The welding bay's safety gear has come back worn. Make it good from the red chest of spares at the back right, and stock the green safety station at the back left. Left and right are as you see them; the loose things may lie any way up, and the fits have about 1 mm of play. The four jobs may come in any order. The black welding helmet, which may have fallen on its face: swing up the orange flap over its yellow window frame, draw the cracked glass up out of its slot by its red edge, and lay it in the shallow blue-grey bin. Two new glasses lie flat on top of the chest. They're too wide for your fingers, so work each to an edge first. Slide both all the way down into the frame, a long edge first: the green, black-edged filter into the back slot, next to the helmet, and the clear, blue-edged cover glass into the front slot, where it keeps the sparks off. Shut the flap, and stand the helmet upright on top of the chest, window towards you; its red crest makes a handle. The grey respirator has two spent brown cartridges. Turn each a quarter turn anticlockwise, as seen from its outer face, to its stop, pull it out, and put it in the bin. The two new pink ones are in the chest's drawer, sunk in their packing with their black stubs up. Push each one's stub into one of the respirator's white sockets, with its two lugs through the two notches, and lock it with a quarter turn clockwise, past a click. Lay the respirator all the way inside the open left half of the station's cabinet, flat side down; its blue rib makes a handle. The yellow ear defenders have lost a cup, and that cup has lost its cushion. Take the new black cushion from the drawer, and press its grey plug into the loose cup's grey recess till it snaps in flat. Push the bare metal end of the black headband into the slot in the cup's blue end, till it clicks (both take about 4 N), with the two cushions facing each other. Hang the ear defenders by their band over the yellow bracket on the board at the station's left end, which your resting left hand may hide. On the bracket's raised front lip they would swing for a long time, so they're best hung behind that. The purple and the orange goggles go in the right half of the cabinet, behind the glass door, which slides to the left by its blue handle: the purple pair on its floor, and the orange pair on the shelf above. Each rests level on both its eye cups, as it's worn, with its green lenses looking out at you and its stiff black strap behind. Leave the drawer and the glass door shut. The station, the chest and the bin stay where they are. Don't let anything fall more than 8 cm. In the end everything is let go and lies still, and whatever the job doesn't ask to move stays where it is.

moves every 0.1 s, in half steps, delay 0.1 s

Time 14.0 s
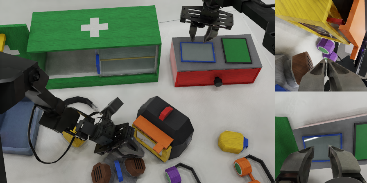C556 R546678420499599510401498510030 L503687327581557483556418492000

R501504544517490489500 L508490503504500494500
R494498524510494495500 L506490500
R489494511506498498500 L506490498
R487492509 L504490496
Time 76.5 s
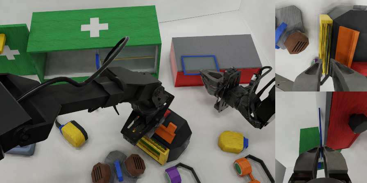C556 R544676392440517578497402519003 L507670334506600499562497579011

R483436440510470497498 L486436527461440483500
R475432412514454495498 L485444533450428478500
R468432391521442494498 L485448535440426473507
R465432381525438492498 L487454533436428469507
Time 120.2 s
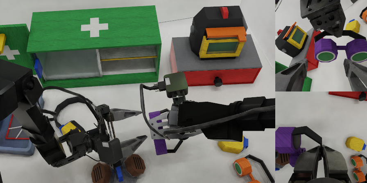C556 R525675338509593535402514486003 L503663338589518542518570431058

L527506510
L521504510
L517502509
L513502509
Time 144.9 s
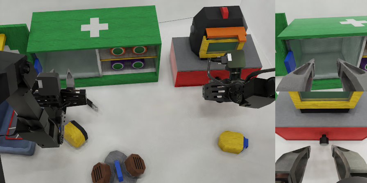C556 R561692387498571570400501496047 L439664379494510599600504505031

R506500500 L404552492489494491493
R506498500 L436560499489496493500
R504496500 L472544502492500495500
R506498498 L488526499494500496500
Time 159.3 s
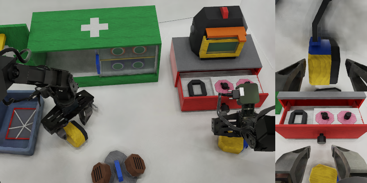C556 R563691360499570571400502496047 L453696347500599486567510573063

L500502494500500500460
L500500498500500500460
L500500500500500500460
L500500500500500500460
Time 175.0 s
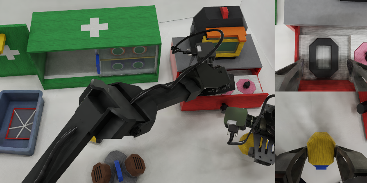C556 R578691332500599514467513406056 L546690380500588547600497505069

L489512517
L489500511
L491498509
L489498509
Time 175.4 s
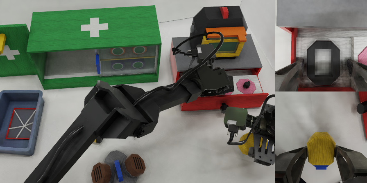C556 R578691332500599514467513406056 L546691382500588547600498505069

L489500509
L491500507500498502460
L494500504500498502460
L496500502500498500460
L498500500500500500460
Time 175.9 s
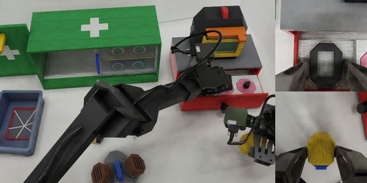C556 R578691332500599514467513406056 L545691383499588547600498506053

L498500500500500500460
L500500500500500500460
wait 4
L502484496
L502470496
L502444494
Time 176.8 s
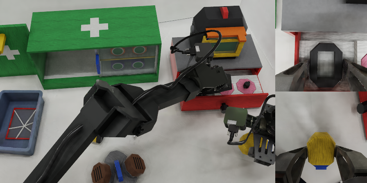C556 R578691332500599514467513406056 L544691383498588547600499506053

L506418496
L493402491492494493490
L483396485485488487490
L453402462462472473490
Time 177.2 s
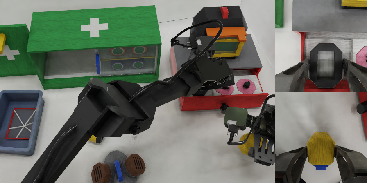C556 R578691332500599514467513406056 L543680380498591542600498509053

L426414440441460465490
L411424431429452458490
L409428429425450454490
R466484501497496510490 L418434425428450452490
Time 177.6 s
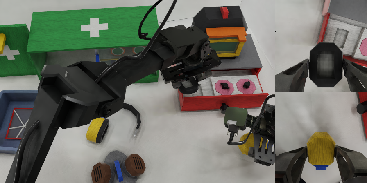C556 R578691332500599514467513406056 L529668370513599506591486538053

R431470505494492520490 L424438422428452452490
R389450509491490535490 L430446424428450450490
R365440513486490547490 L436450427428450450490
R354430515481494559490 L439458433430446450490
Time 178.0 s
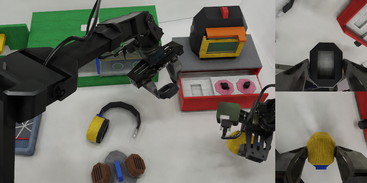C556 R562685331482598507471501404056 L515660357542586473570487570053

R350428514477496564490 L441462437432444450490
R349428512475498568490 L446466442434440451490
R346426514474498572490 L446470446434438451490
R348422514476496576490 L448472450436436453490
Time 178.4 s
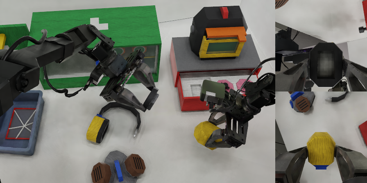C556 R536674332446584492478476405056 L504655347574557465540505592053

R348420516476496580490 L450474452436432453490
R354422515480498577490 L451476458439430455490
R363426513484498575490 L451478462443430457490
R393438514491500560490 L462482471454442466490
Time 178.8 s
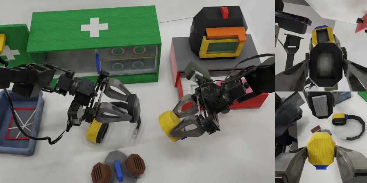C556 R511662333416550480496457410056 L494652339595526485506532594053

R417448512496500546490 L472488478464454473490
R451464510500502528490 L485492487479472482490
R475476506503500514490 L494496494489486491490
R490484505503500508490 L498498496492494495490
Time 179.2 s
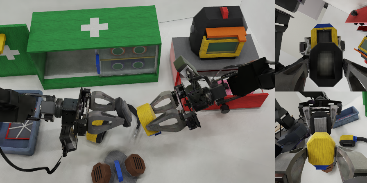C556 R502657334408534479503454411056 L491650337599516501492544590053

R492486503504498506490 L500500496494496496490
R494484504504498506490 L500500496494496496490
R494486504506498504490 L500500496492496495490
R494488502 L498500498494498498490
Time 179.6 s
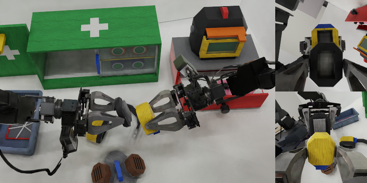C556 R501656334408532480504454411056 L491650337599515502492545589053

R496490502
R498492500
R500494500
hold
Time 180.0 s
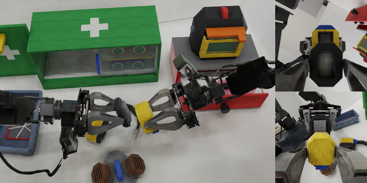C556 R501655334407532479505455411056 L491650337599514502492546588053

hold
hold
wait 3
L510510495
L519518491500500498490
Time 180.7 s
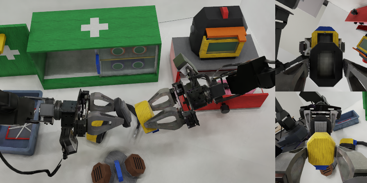C556 R501655334407532480505456410056 L491650337599514503491547588053

L519514491
L521514490
L519514491
L521516490
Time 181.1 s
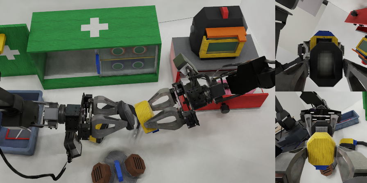C556 R501655334407532479505456410056 L493653336599513503491548588053

L515510491
L513508491
L513508493
L515510491502504498490
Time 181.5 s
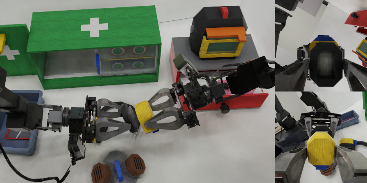C556 R501655334407532479505456410056 L495655335599513503491548587053

L517510491
L517508491
L513504493
L509502493
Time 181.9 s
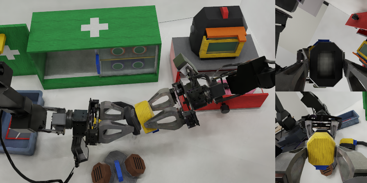C556 R501655334407532479505456410056 L497656335599512503492548587053

L504500494
L504500494
L504500494
L504500494
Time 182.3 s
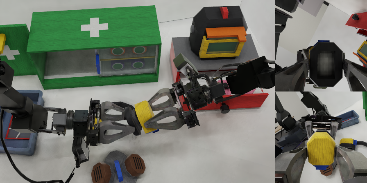C556 R501655334407532479505456410056 L497656334599512503492547588053

L504500494
L504500496
hold
hold
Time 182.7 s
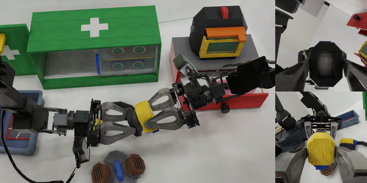C556 R501655334407532479505456410056 L497656334599512502493547588053

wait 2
L500496504
L501492508
L501488510502498498490
L505488510
L509486513
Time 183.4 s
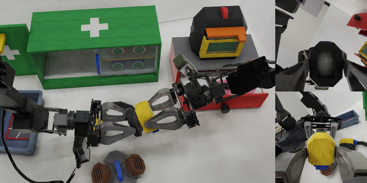C556 R501655334407532479505456410056 L498656334599512502492547588053

L509488509
L511488511
L511488513
L511488513
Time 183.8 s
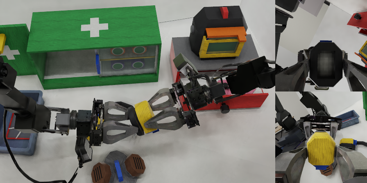C556 R501655334407532479505456410056 L499656334599512503492548588053

L513486511
L517484511
L517484511
L519484510
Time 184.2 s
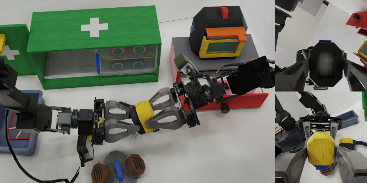C556 R501655334407532480504456410056 L500655335599512503491548587053

L519484510
R496500498 L519484510
R496500496 L522484506
R494500496 L500500500500500500490
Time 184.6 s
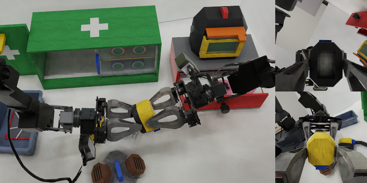C556 R502655335407532480504456410056 L501655336599513504490548587053

R492498493 L500500500
R493500491
R492498493
R494498496
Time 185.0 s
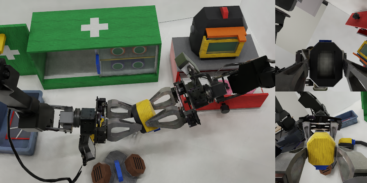C556 R501655335407532480504456410056 L501655336599513504490548587053

R494498496
R494498496 L506498502
R494498496 L508496503
R494500494 L508496501500500500514
R494500496 L508496501500500500514
R494500494 L508496503500500500512
R496502498 L508494501
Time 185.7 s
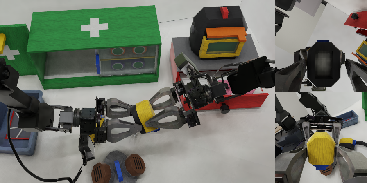C556 R501655335407532480505456410056 L501656336599514505489548587064

R496502498 L508494497
R496502498 L508494497
R496502498 L508494497
R496500498 L508494497
L508494499
R496502498 L488498495500502498505
L469504492500502498505
L450504498516508501500
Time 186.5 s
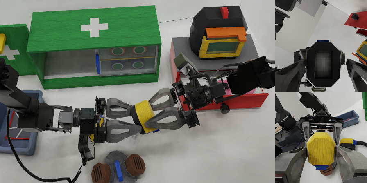C556 R500655333408532479506456410056 L500656335599513503491548587068

R504502506 L435508511530512506500
R518486497502504500490 L460512519553528510500
R531474486504508502490 L488518529573538514500
R544462473506510502490 L507522533585548515494
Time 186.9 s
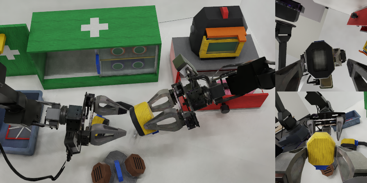C556 R502653332407531480505457410056 L492658336598519493503521598069

R549454466508512503490 L513524533585550513494
R541460469508510503490 L513524535585552511494
R534470475506508502490 L513524537586552509500
R521486486 L513524539586554507495
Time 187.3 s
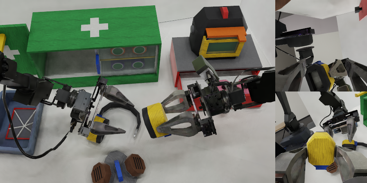C556 R508645327406530487501462408056 L494663340591533475535471589062

R512498495 L513524541584556505500
R506502498 L513524541582558502495
R506504498 L513522543582560500500
R506504500 L513522543582562500495
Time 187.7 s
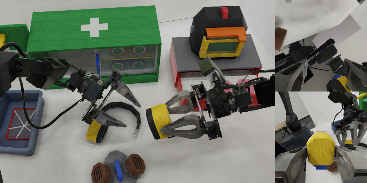C556 R509644326405530488500463407056 L496669345579549464561437548057

R506506500 L513520543580564498500
R504502500 L513520541576568498495
L513520543574570498500
L511522541572574498495
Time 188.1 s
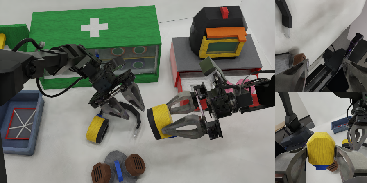C556 R510645326405530488499462408056 L498674350564565459567427488052

L511520541571576496500
L509518539567578495494
L509516539565580495500
L509516537560582497495
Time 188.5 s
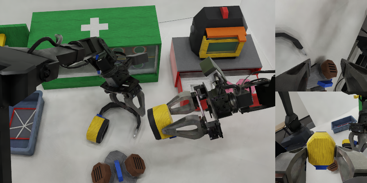C556 R510645326405530488499462408056 L499679354546579459545440433045

L509514537556584496500
L509514535552586496495
L509514535550588498500
L510514531544590497494
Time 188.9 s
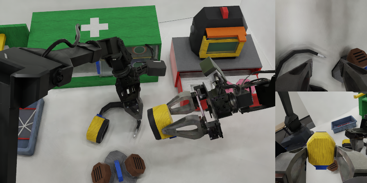C556 R510645326405530488499462408056 L500684356526590464498464407040

L511512533542592499500
L510512531538592501495
L512510531536594501500
L512510531530594502495
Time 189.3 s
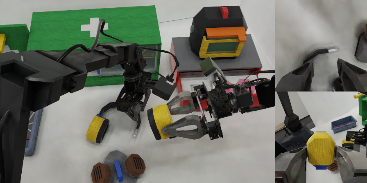C556 R510645326405530488499462408056 L500689357507596473444481419035

L512510529528594504500
L512510531524594504494
L514510529520592506500
L514506527516574505500
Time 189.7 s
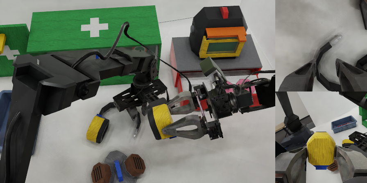C556 R510645326405530488499462408056 L500693359490598484408485463028

L514502525514558503500
L514494523510532501500
L510488521508514499500
L511486519506504496500
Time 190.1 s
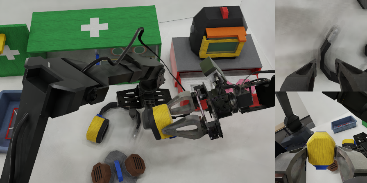C556 R510645326405530488499462408056 L500695359484598490403483485028

L513486519506502496500
L513486519506502494500
L511486517506502494500
L509486515504502496500
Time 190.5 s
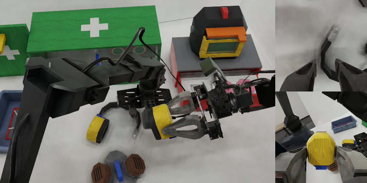C556 R510645326405530488499462408056 L501695360484598492402483486028

L507486511
L505490508
L502492504
L502492504
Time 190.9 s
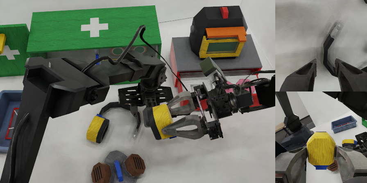C556 R510645326405530488499462408056 L502695361485599493402484486028

L502494502
L500496502
hold
hold
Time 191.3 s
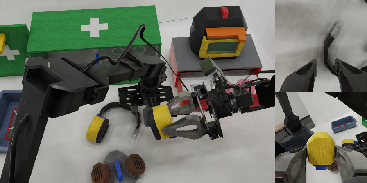C556 R510645326405530488499462408056 L502694362486599493402485486028

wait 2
L496514500
L492528497
L490536497500498500500
L486538495
L483542491
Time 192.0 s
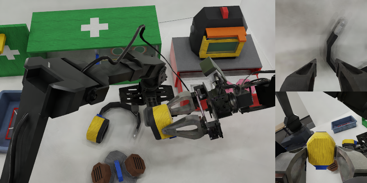C556 R510645326405530488499462408056 L503695363488599495402487486028

L481540488496498504500
L481540488496498504500
L483538489496498504500
L481538488494498504500
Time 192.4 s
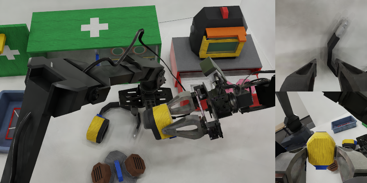C556 R510645326405530488499462408056 L503698363488599496402488487028

L481536488494498504500
L481534488494498506500
L483528487496496506500
L485524489496498504500
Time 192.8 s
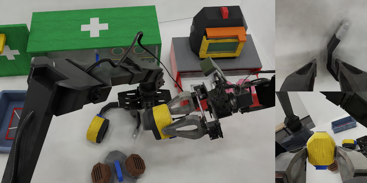C556 R510645326405530488499462408056 L502700363488599495402487486028

L487522487496498504500
L487522487496498504500
L487522487496498504500
L491516491
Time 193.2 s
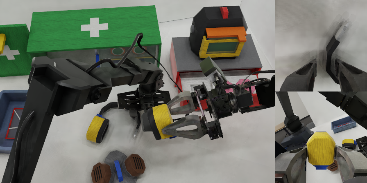C556 R510645326405530488499462408056 L501702362487599495402486486028

L492510495498498502472
L494506498498498502472
L498502500500500500485
L498502500500500500494
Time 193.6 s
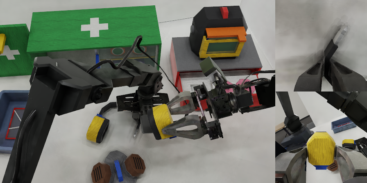C556 R510645326405530488499462408056 L501703361486599494402486486007

L498502500500500500494
L500502500500500500494
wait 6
L498484500
L500466500
L508444501491496491494
L518424505483490481494
R502506504521496492490 L539402513471486456494
